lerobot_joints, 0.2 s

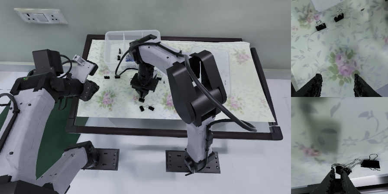R joints 31 119 87 -71 -13 47, 264 4 47, -30 8 -95, -31 -95 2, 9. L joints 14 65 47 -47 22 34, 261 200 133, 45 -27 -85, -45 -89 5, 39. Camera 6 -13 662, 38 1 -93, 3 -100 0
{"right_j1.pos": 31.0, "right_j2.pos": 118.7, "right_j3.pos": 87.2, "right_j4.pos": -71.5, "right_j5.pos": -12.8, "right_j6.pos": 47.0, "right_grip.pos": 10, "left_j1.pos": 14.0, "left_j2.pos": 64.9, "left_j3.pos": 46.6, "left_j4.pos": -47.4, "left_j5.pos": 21.6, "left_j6.pos": 34.3, "left_grip.pos": 41}

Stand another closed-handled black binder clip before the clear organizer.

{"right_j1.pos": 30.9, "right_j2.pos": 117.3, "right_j3.pos": 87.7, "right_j4.pos": -72.2, "right_j5.pos": -12.6, "right_j6.pos": 46.5, "right_grip.pos": 6, "left_j1.pos": 14.0, "left_j2.pos": 64.9, "left_j3.pos": 46.6, "left_j4.pos": -47.4, "left_j5.pos": 21.6, "left_j6.pos": 34.3, "left_grip.pos": 42}
